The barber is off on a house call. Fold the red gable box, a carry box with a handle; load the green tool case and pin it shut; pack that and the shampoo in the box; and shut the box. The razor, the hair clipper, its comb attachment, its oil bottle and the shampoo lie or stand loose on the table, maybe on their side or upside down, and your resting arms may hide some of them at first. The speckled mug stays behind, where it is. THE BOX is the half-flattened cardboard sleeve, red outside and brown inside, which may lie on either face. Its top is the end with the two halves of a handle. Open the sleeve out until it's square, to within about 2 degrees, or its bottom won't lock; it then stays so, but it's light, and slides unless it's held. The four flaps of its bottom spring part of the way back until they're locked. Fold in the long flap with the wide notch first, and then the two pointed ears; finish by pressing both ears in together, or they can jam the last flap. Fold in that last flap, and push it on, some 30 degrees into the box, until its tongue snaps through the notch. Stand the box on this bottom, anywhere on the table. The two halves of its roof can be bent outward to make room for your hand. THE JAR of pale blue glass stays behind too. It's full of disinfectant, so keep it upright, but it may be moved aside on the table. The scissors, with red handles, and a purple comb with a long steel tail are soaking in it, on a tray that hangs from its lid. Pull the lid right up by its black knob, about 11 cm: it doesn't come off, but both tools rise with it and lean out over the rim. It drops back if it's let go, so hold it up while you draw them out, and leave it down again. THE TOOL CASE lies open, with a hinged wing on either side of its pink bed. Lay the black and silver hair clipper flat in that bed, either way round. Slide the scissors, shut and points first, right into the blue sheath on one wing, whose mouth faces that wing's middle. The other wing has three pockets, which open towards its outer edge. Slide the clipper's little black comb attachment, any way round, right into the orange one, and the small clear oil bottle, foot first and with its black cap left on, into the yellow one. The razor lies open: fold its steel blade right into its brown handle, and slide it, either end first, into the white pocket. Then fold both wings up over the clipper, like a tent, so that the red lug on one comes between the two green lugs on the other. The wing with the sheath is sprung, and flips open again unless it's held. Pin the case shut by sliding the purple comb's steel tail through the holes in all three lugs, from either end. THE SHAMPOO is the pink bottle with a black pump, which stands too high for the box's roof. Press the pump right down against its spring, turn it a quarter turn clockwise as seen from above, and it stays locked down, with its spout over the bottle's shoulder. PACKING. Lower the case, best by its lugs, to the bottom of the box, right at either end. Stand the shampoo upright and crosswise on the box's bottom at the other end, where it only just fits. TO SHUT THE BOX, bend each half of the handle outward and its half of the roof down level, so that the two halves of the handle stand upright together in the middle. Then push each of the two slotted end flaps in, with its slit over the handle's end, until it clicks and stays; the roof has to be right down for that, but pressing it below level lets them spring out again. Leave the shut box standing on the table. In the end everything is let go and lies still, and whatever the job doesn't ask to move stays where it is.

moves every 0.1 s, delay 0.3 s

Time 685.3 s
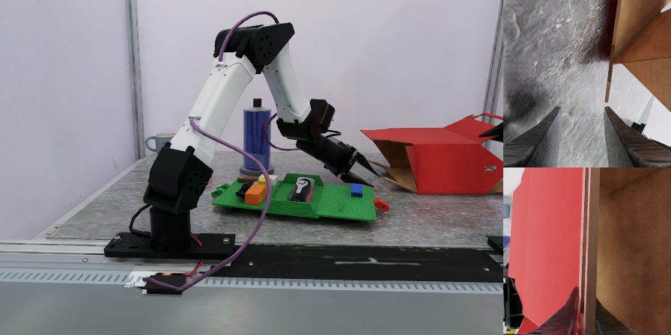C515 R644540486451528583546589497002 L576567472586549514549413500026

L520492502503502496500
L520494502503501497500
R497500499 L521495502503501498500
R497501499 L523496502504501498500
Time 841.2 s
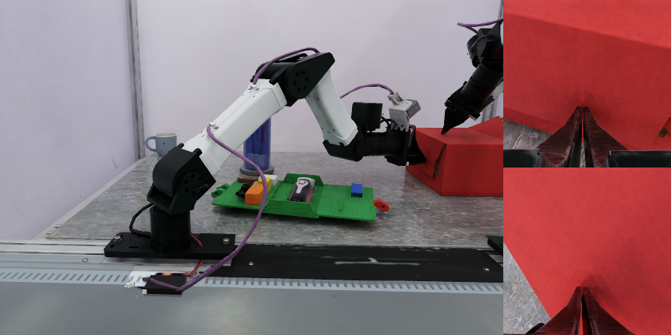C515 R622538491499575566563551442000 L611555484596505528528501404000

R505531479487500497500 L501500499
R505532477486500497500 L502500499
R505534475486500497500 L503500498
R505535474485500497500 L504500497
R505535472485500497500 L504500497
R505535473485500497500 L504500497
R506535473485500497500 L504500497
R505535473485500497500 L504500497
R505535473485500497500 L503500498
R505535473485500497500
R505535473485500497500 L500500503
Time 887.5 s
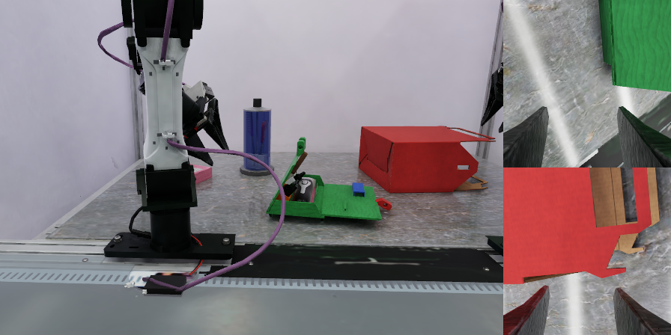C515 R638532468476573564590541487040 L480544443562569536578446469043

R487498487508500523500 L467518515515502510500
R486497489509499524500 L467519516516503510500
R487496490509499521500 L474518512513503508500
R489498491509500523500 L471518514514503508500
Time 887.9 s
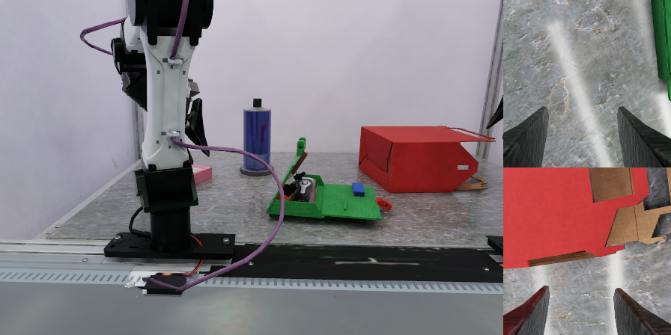C515 R638533465466564569581557487040 L470546450556568547583459462043

R489499494510500525500 L471518516517504509500
R488500494508499522500 L477516513514503506500
R490502496508499524500 L473517514516502507500
R490503497508499524500 L474515516516503507500
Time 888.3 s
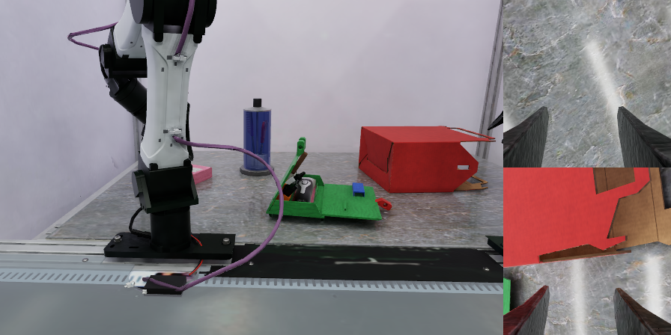C515 R638534463459553574570571489040 L461548455550565557585473456043

R491503497507499522500 L477515514515503506500
R492502496506499520500 L478515512514503506500
R492498497506498517500 L483513510513503505500
R492497497506498515500 L486512509511503504500
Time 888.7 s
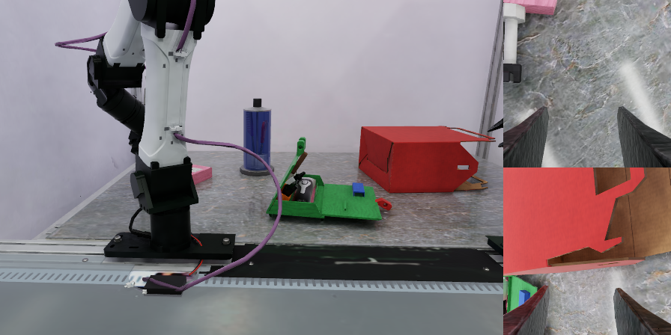C515 R638537463453541578556582491040 L451551460545560566587486453043

R492499495505498514500 L489512508510502503500
R492499494504498512500 L492512505508502502500
R492499494503498511500 L494511503506502502500
R492498493502497509500 L497510501504501501500
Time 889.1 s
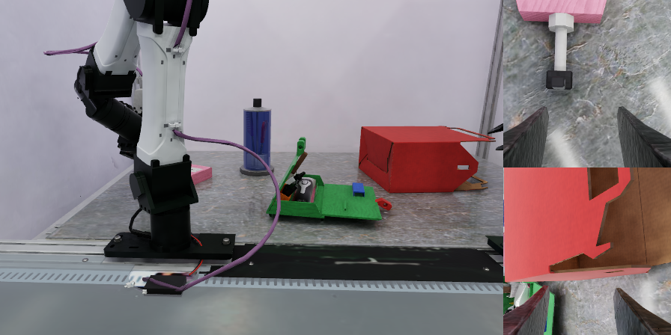C515 R638538465451533581548587494040 L446552463543555572587496451043

R492501493503498512500 L501510499
R492504493503498515500 L504510498
R493506493504499517500 L505511496
R494504495504499517500 L506511495499501497500
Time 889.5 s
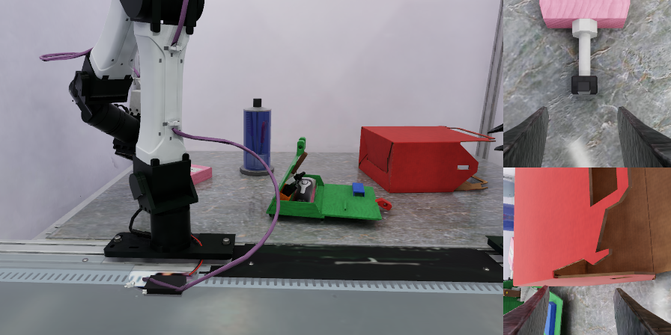C515 R638538465450528582544590496040 L442552466542552575586503450043

R494498495505498513500 L505510495499500497500
R494494495504497508500 L503506497
R494492493504496505500 L501502498
R493494491502496504500 L500500500
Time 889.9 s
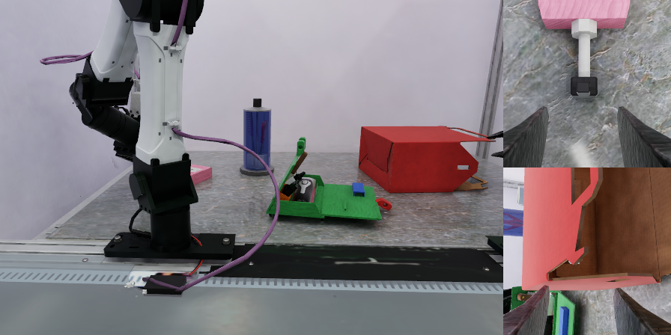C515 R638542466449520584531595496040 L443554465543551575586502449043

R493496491501496504500
R493498491501497504500
R494499491500497504500
R494499493500498503500
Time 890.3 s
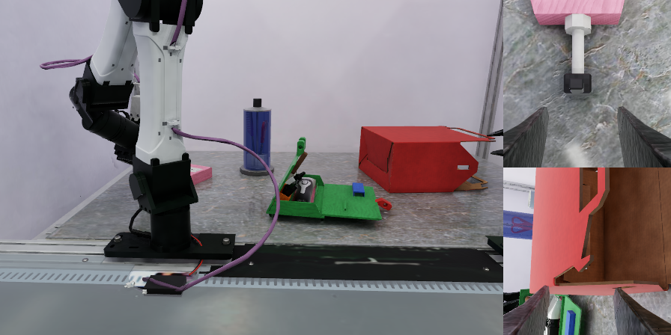C515 R638540466448517584530595499040 L443555465543550575586502449043

R497499496
R498500498
hold
hold
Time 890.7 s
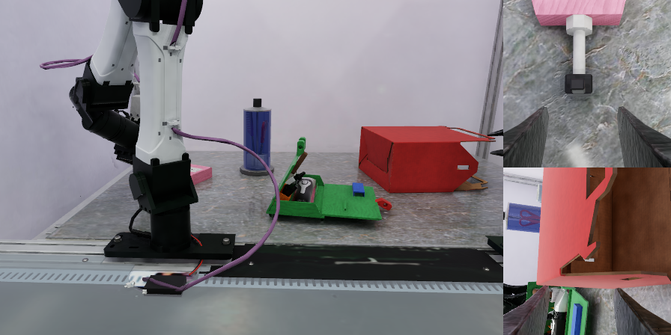C515 R637540464446515583527596501040 L443555465543550575586502449043

hold
R496500506 L501505503
R492500512 L501510506
R489501517 L502515508
R488502522 L502519509
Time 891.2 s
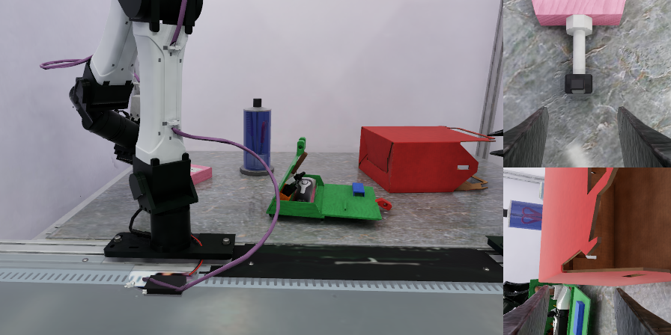C515 R637540464446514583526596500040 L443555465543550575586502449043

R488504524 L503518511
R489507525 L502517512
R490508525499503500500 L501515511
R490507526500504499500 L500513510
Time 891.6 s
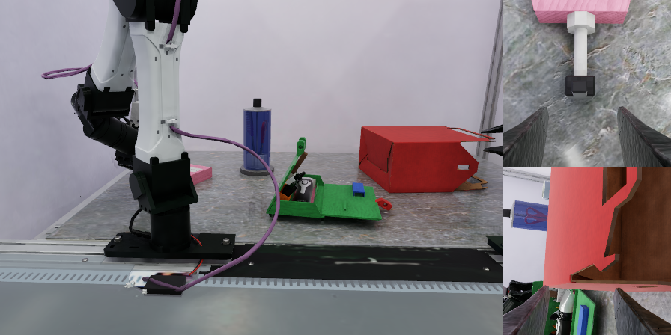C515 R633538468444514582527596502040 L444560467544550575586500450043

R495505521500504499500 L499509508
R499503516500504499500 L499508507
R502502512501503498500 L499509507
R502503510500503498500 L501512507
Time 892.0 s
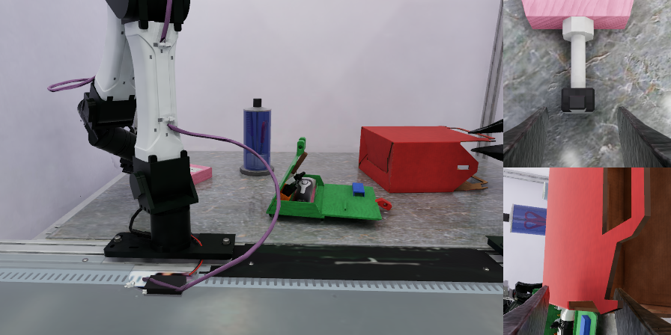C515 R629540473444514582525597501040 L445563469545549575586500449043

R502504509 L501513507
R502504509 L500511505498499502500
R501503508500502499460 L498507504499499502500
R501502506501501499460 L497505503499498503500
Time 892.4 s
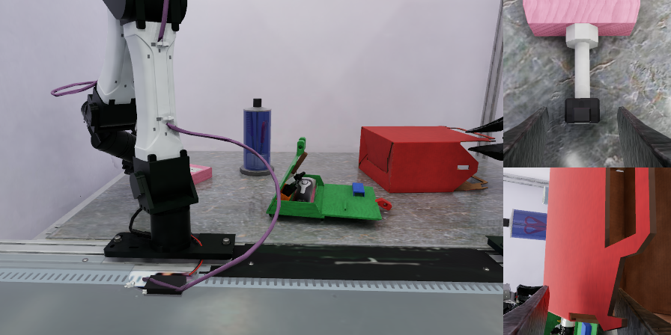C515 R629540473445514582526597501040 L446564470545548575586500449043

R502498505502500499475 L498504502499498503500
R501509501499502498500 L498504501498499502500
R501510500498502498500 L499504501498499502500
R501510500498502498500 L499503501
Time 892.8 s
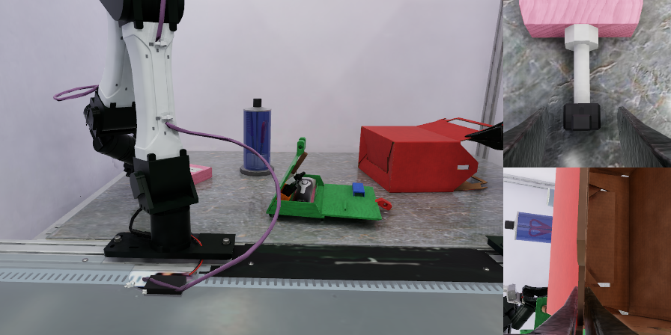C515 R629538475445512582525597503002 L446566471544548576586500449043

R501507500498502498499 L499502501499499502460
R500505500498502498499 L499501501499499501460
R500502500498502498499 L499500500500500500470
R499500499 L499500500500500500480
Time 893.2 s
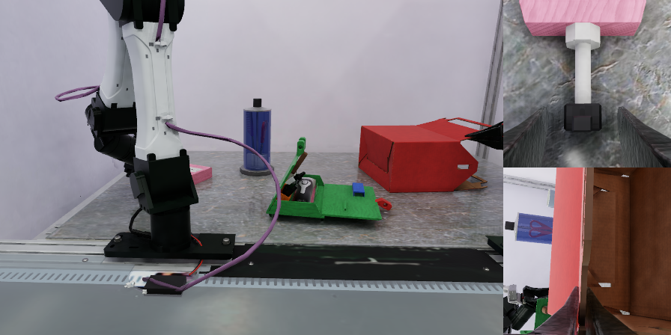C515 R629538475445512582525597503002 L446567471543550575586501449037

R499500499 L499500500500500500480
L499500500500500500480
hold
hold
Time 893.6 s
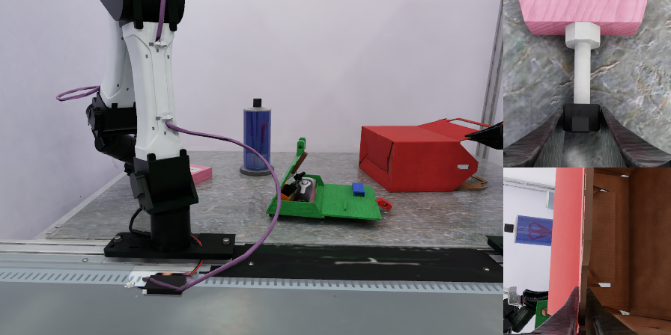C515 R629538476446513583525597501002 L446567471543550575586501450021

hold
hold
hold
hold
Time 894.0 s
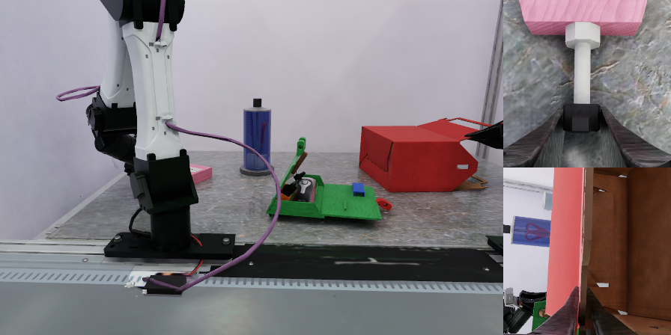C515 R629538476446514583527596501002 L446567471543550575586501450021

hold
hold
R493492498500499496499 L499492501495501503490
R487484497500499490499 L499484502490502506490
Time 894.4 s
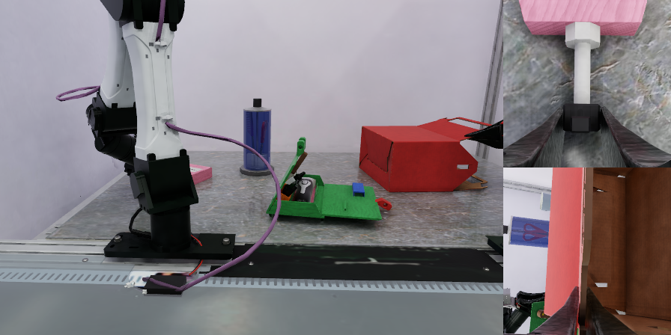C515 R629538476447514583527596501002 L446567471543550575586501450021

R480476496500499485499 L495477503485504509490
R477470496501499483499 L494473501483505511490
R478467497502499482499 L493472498483508511490
R481467498503500481499 L493473495483510511490
R483467498503501481499 L494474494484513510490
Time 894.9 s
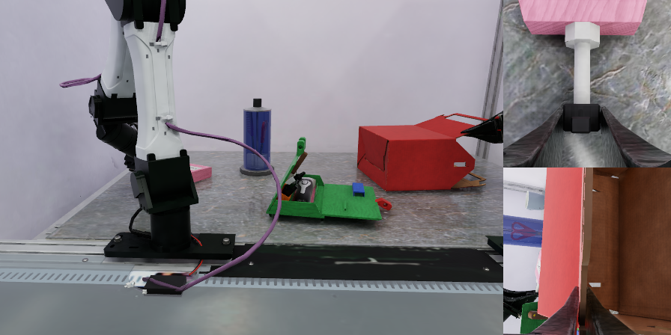C515 R625535475449521583537593499002 L445564474542558570585501448022

R485468497503501481499 L495477495484515509490
R488469496503502481499 L497481493484516509490
R490470496503503481499 L498481493484517509490
R493471494504504481499 L499480493486518509490
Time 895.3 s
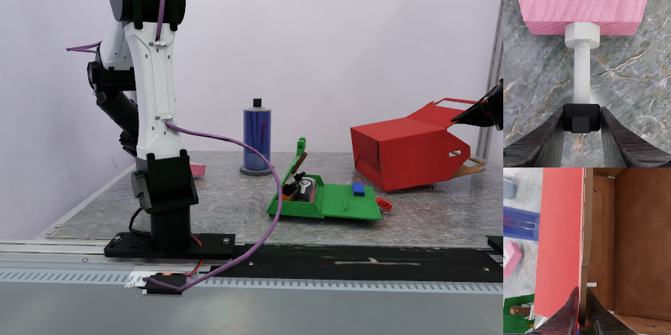C515 R616526472454532583557582500002 L439555476538574555580503440022

R496471494504504480499 L499479495487518509490
R500471494504505481499 L499480494488518509490
R503472494504506481499 L500480494489518509490
R507473494505507481499 L501480493489519510490
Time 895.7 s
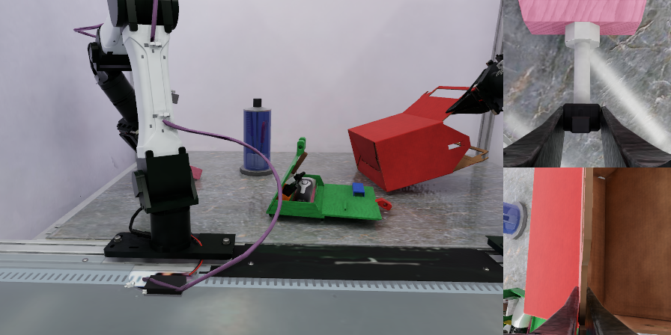C515 R612521469463541583572570498002 L436551477537585538570502428021

R510474494505507481499 L501480493490519510490
R513474495506507481499 L502480494490519511490
R515474496506508481499 L502480493491519511490
R518475496506508482499 L503481492491519511490
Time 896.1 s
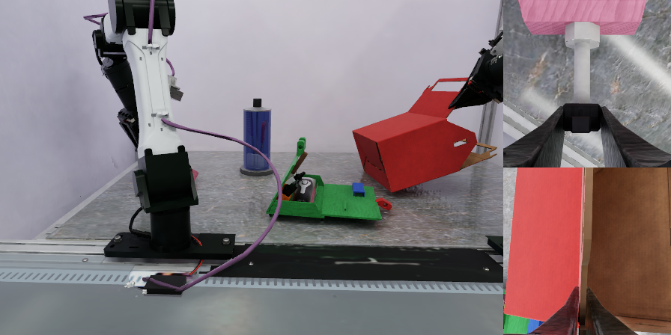C515 R611519465473548583583556494002 L434547478533591526559502419021

R520475497507508482499 L503482492491519511490
R522477499507509482499 L504483492492519512490
R523478501507509482499 L505483492492519512490
R523478503507509482499 L506484490493519513490
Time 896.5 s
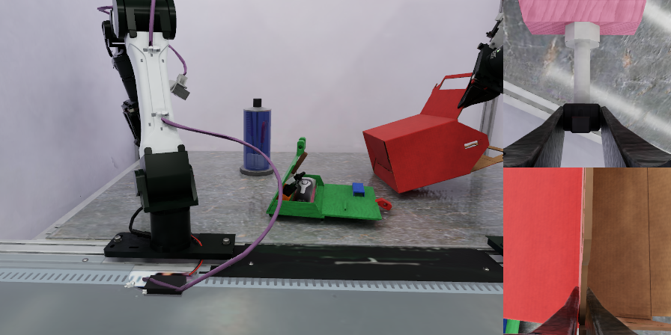C515 R614518460487555583592538489002 L434543479525596515543503410021

R524479504507509482499 L506483490494518514490
R524480506507509482499 L506484490495518514490
R523481508507509482499 L506482488495518515490
R522484510507509482499 L507481484495518516490
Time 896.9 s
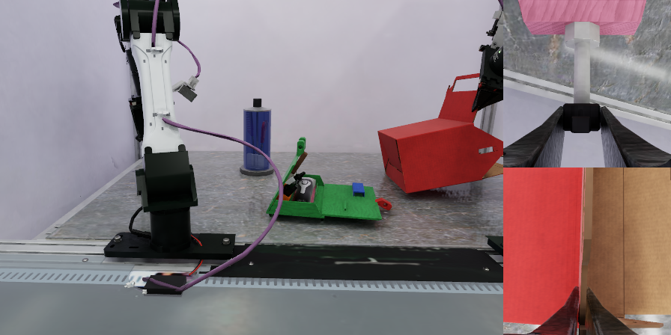C515 R620520456504559581597517482002 L435541479514599505525502403022

R520488511506510483499 L507481480495518518490
R515494513505509483499 L508483477495517518490
R510500515504509482499 L508484477496517519490
R501507517504508482499 L508485478498516519490
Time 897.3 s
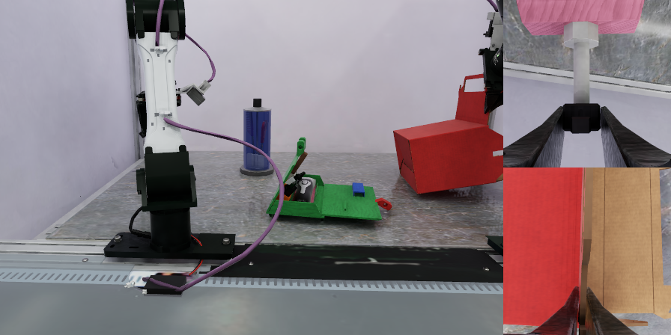C515 R625520455519558579598497478002 L438538480502600503508502400022

R494508519504507483499 L508486479499515520490
R494502517506506489499 L508487478500514521490
R500501512505506494499 L508487478500513521490
R504500508503506493499 L509489479501512522490
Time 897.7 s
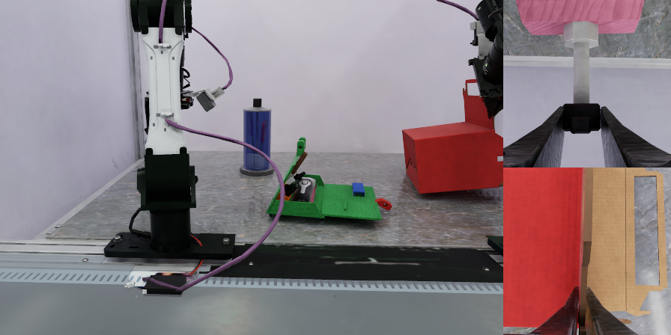C515 R625523456533555577594478476002 L443536476487599503492502400022

R502501507501505489499 L510490479502510523490
R501502507499505484499 L511492480503507524490
R502503507498505481499 L510494481503503523490
R505504505497505484499 L504494483502500519490
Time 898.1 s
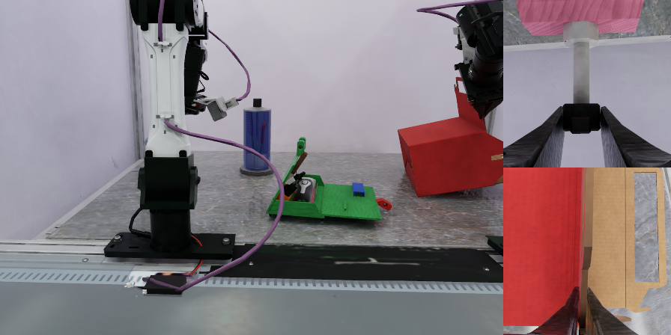C515 R623523458537551578592471475003 L448535472471595508477502403022

R506507503495505482498 L497494485501497514490
R507510501493506479498 L491493486501496509490
R507512500491506476498 L490494487500496507490
R508515499490506473497 L490494488500497506490
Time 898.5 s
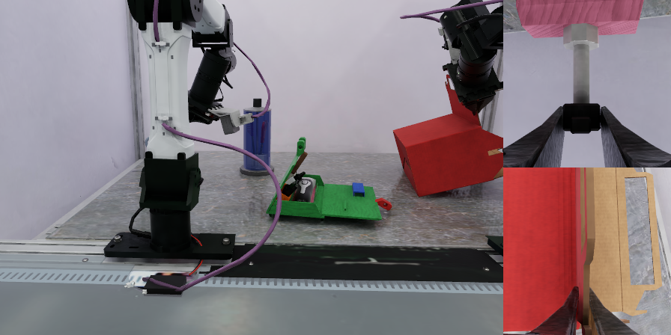C515 R620521460542545579589462474004 L454535470458590514470501405022

R510519497488506472497 L491494488499498506490
R510522495487506471496 L491494488499498505490
R510524494485505471495 L493495490499499505490
R510527494483505471493 L495495492499499503490
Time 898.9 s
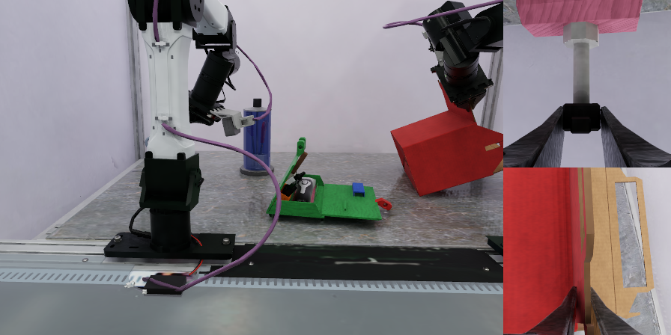C515 R618519463550538578582449472007 L454535470456589514472501404022

R510529493482504470492 L497495495
R510532493480504470491 L498495499
R510532492481503475489 L500495501
R512533491481502480487 L500497502
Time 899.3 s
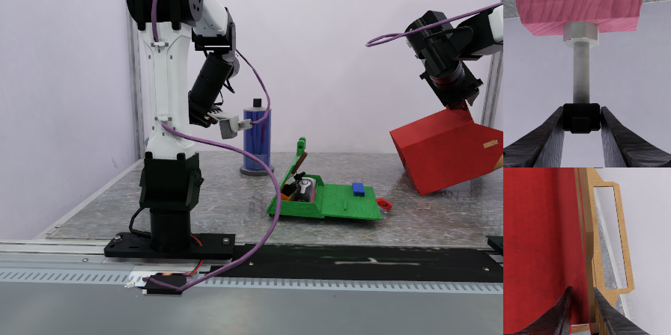C515 R617519463559528576570436469012 L452535467452587512473498404022

R512534491481501485486 L500498503
R512534491481500487485 L500498503
R512534491481500487485 L501498503
R512534491481500487490 L501498503
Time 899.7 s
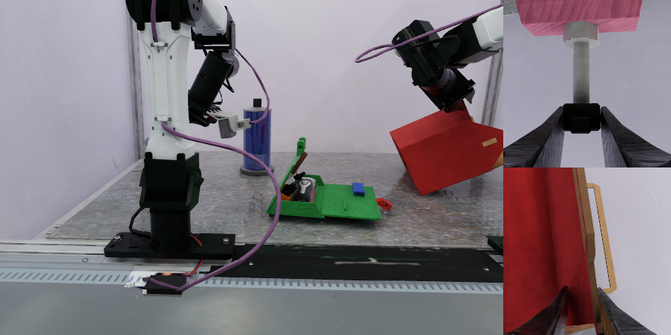C515 R617518464564522573562429468016 L451534466452587511473498404022

R512534491481500487490 L501498503
R512534491481500488490 L501498503
R512534491481500488490 L501498503
R512534491481500488490 L501498503
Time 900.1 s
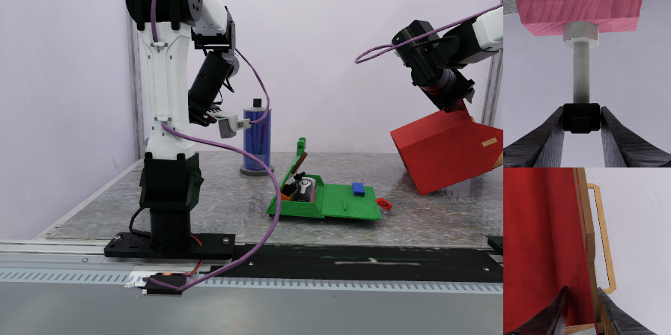C515 R617518464564522573562428468016 L451534466452587511473498404022

R512534491481500488490 L500498503
R512534491481500488490 L500499502
R512534491481500488490 L500499502
R512534491481500488490
R512534491481500488490
R512534491481500488490
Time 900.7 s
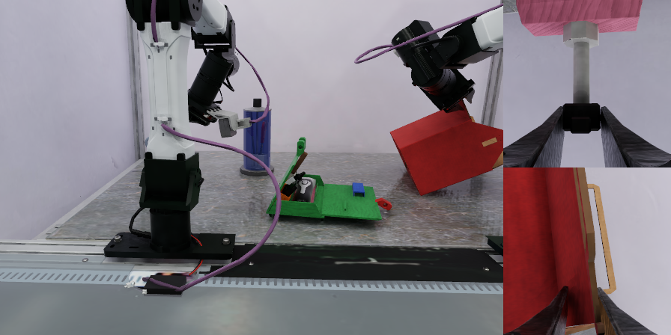C515 R617518464564522573562428468016 L452534467452587512473499404022

R512534491481500488490
R512534491481500488490
R510529492484500490490 L500503500
R508524493487501492490 L500504500
R506520494490501494490 L500506500
R504517495492501495490 L500507499
R504517496493501495490 L500507499
R503514496494502496490 L500507498
R503512497496502497490 L500507497
R502509498497502498490 L500507497
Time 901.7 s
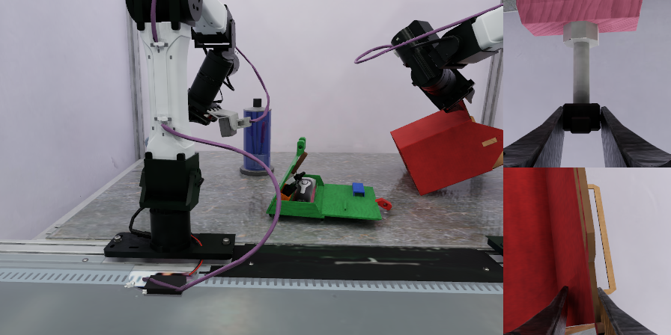C515 R617518464564522573562428468016 L452533467452587513473500404022

R501508499498502499490 L500507497
R501508499498500504490 L500506496
R501508500499498509490 L500505497
R501508500499496513490 L500503498
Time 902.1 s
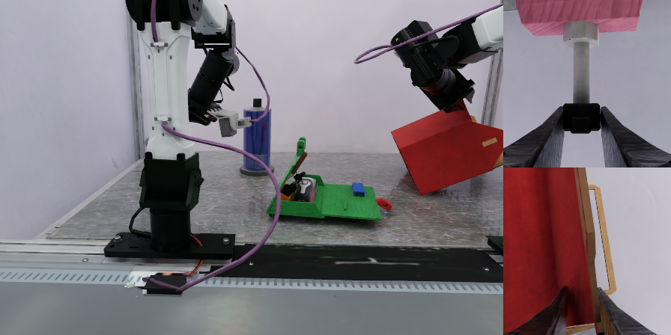C515 R617518464565522573561428467016 L452534468452587514473500404022

R500508501499495517490
R501509501498495517489
R503510502497495517493
R504511502496495516500
